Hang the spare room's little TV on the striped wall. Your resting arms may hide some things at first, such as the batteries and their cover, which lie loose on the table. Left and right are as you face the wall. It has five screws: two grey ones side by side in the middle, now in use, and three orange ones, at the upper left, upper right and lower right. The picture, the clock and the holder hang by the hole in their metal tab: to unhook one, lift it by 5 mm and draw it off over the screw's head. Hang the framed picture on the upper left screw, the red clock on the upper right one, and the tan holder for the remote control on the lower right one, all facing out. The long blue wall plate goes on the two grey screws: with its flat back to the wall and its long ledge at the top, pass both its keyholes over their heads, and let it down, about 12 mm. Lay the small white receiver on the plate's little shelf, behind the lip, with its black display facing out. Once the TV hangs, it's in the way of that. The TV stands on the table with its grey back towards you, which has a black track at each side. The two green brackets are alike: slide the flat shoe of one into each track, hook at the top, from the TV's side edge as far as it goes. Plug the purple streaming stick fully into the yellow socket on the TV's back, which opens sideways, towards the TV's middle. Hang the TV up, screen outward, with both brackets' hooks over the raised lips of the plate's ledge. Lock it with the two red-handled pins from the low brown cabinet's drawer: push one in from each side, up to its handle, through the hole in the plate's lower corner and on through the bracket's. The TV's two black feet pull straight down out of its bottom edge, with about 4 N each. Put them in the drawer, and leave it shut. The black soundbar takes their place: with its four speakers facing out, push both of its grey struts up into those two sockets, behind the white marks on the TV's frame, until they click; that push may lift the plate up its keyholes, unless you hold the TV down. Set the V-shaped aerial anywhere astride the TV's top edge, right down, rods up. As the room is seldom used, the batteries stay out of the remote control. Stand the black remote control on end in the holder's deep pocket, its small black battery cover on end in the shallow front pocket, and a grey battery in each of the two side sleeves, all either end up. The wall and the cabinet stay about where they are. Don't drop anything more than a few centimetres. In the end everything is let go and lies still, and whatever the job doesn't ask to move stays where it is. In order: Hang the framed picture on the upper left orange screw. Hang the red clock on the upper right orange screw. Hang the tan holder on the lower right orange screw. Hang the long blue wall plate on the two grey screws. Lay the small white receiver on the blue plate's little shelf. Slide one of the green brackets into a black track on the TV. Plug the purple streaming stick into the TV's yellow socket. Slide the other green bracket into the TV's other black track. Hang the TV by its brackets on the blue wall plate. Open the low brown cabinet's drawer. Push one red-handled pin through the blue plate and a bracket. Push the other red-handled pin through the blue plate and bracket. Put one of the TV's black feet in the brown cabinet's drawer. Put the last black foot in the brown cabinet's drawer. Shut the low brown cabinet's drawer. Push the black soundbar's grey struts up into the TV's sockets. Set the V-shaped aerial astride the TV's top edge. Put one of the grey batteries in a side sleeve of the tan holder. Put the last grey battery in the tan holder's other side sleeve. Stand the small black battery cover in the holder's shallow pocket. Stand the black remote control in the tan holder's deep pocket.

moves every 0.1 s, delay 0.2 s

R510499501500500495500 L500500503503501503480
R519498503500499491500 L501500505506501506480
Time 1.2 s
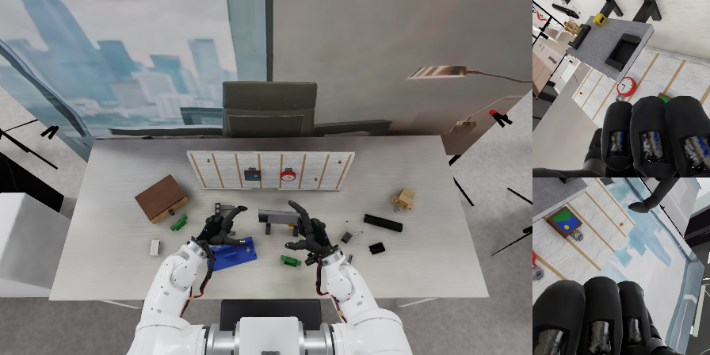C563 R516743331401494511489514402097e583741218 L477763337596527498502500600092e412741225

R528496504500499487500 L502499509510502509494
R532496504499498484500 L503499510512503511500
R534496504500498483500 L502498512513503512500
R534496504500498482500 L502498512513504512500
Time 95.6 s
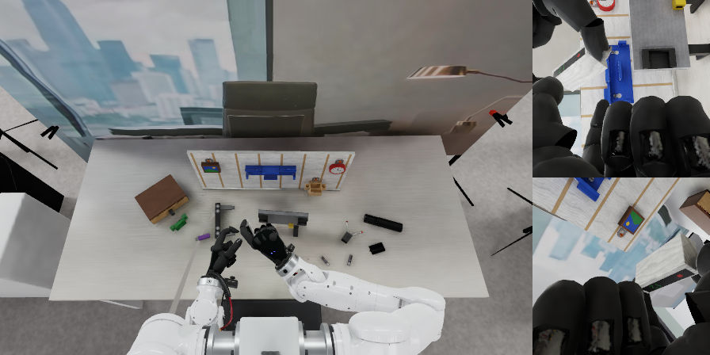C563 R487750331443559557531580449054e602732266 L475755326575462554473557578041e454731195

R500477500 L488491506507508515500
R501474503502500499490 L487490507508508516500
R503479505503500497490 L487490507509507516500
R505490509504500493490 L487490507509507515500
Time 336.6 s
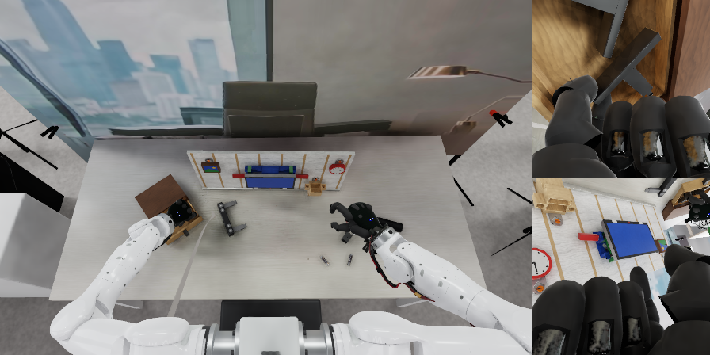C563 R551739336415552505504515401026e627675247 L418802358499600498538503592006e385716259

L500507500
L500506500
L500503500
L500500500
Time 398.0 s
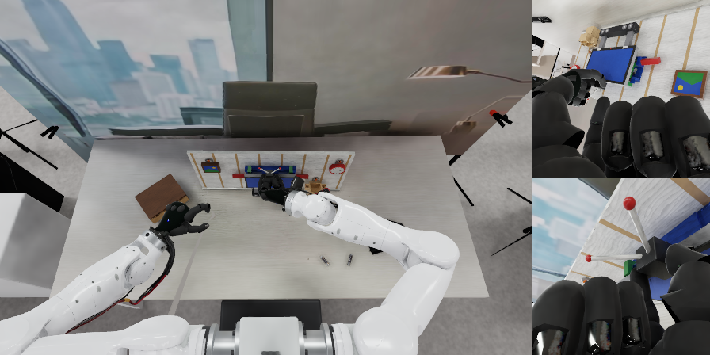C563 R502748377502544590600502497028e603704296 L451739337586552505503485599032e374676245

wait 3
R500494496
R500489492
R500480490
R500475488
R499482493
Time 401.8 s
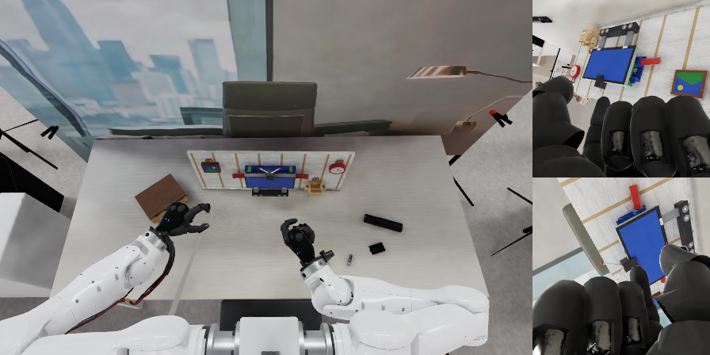C563 R525749331503574567539561431022e617713263 L451739337586552505503485599032e374676245

R512520483494511514500
R512520483494511514500e497512480
R512520482493511514500e497511477
R512520482493511514500
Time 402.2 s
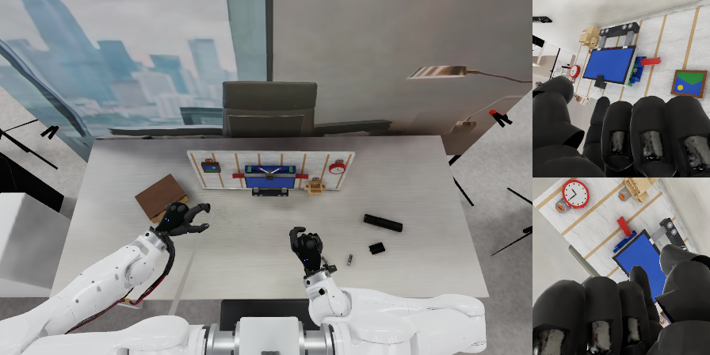C563 R530756325497578562514562423022e616717257 L451739337586552505503485599032e374676245

R512520482493511514500
R513520482494511515500e488515431
R516523480492512515500e483511426
R517525478491513514500
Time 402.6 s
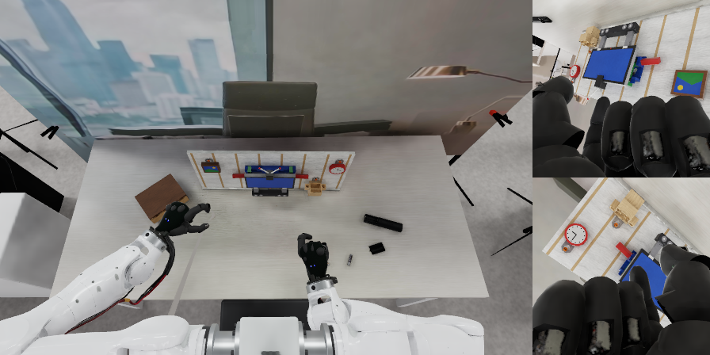C563 R534760321490581558493558419022e614721246 L451739337586552505503485599032e374676245

R516524481492513514500
R514523484493512515500e478502455
R515524488494512514500e479502462
R515526490494513514500
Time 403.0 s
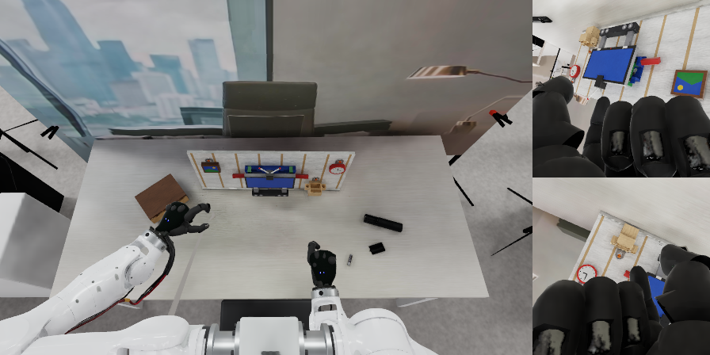C563 R541769315479583552465543417022e607724222 L451739337586552505503485599032e374676245

R514527493494512514500
R514526496495512514500
R514529500495512514500e463507468
R514530502494511513500e457509468
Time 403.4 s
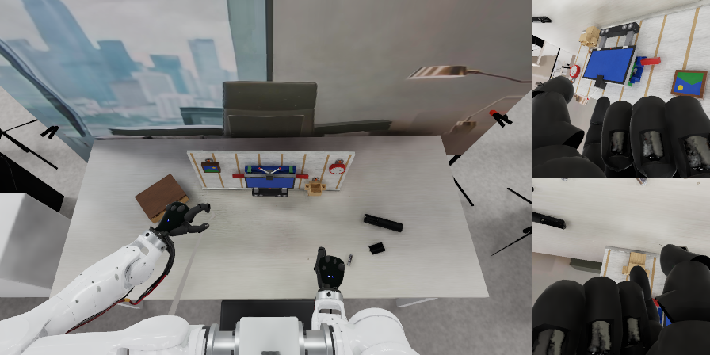C563 R546779312470581550443527422022e599726211 L451739337586552505503485599032e374676245

R512521499496509508500
R509517501497507506500
R507519503497506507500
R507517505498506506500e476508492
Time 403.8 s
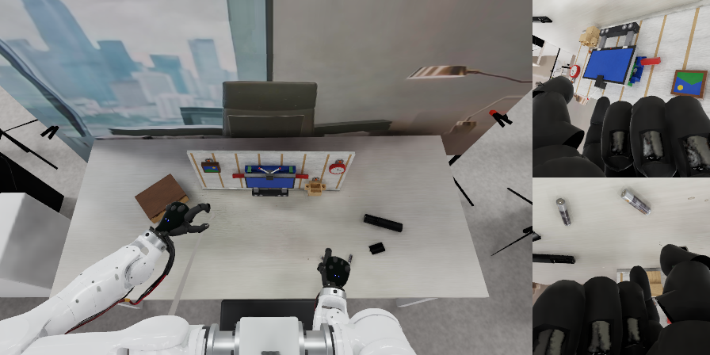C563 R550787313465580549432514428022e589728203 L451739337586552505503485599032e374676245

R505514504498505505500e476507492
R504510500498504504500
R503509500499502503500
R503509501499502502500
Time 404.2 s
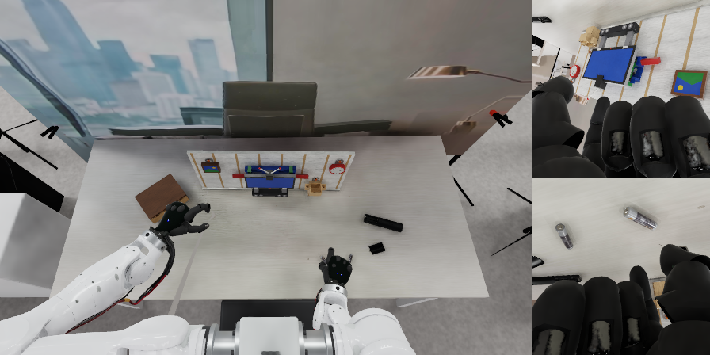C563 R552793315461578549426506433022e581731202 L451739337586552505503485599032e374676245

R503508502499502502500
R502507502499502503500
R502507502499502502500e490504499
R502507502499502502500e489504499
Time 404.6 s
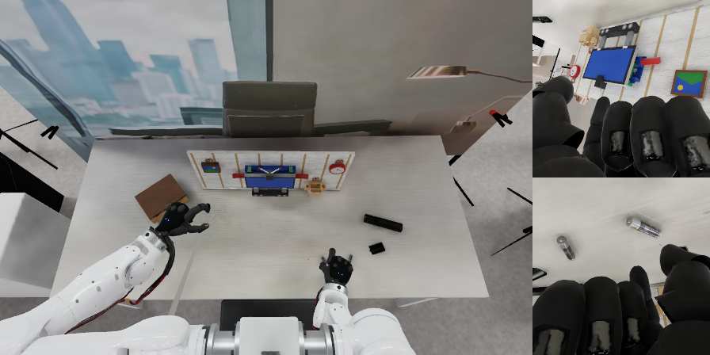C563 R553796316460577549425503434022e580732202 L451739337586552505503485599032e374676245

R502507501499502502500
R501504500
hold
hold
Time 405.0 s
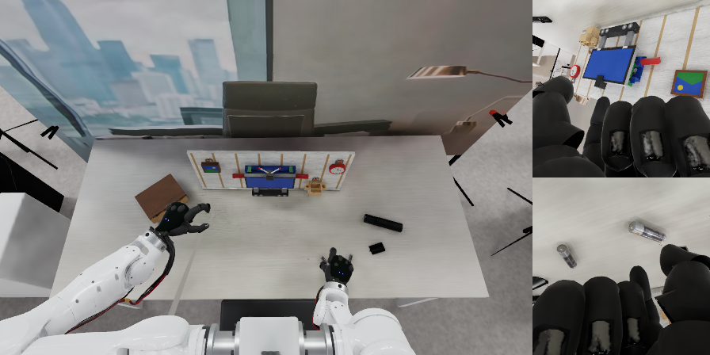C563 R554798316459577549423500436022e577733202 L451739337586552505503485599032e374676245

hold
R500504500
R500507500
R500506500
R500506500500501500500
R500507501
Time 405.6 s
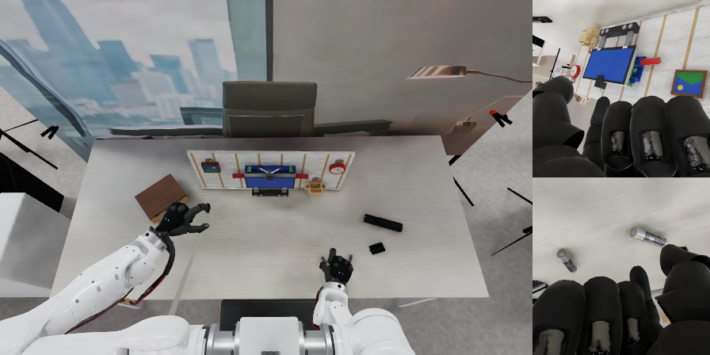C563 R554800316459577549423500436022e576734202 L451739337586552505503485599032e374676245

R499507500
R499506500
R499507500
R499506500
